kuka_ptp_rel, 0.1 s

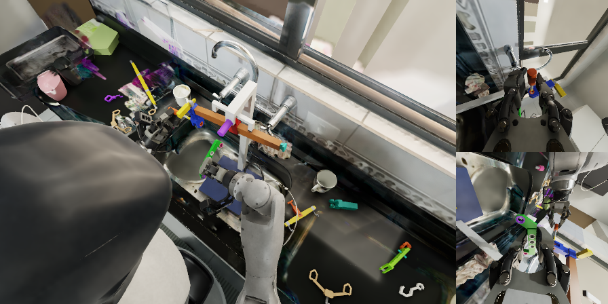R joints -55 -77 59 -106 167 -27 -75, 365 91 165, 1 88 -47, -33 45 83, 18. L joints 44 -21 0 -112 -17 -55 72, 431 289 219, 89 -11 45, -43 13 89, 16. Camera 149 -174 931, 35 28 -89, 62 -78 0

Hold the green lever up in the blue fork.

R: PTP_REL {A1 0.37, A2 -2.03, A3 0.49, A4 2.85, A5 1.32, A6 1.93, A7 0.83}
R: GRIP(0.0)
L: PTP_REL {A1 0.47, A2 -0.01, A3 -0.52, A4 0.02, A5 -0.06, A6 -0.03, A7 -0.23}
L: GRIP(0.0)
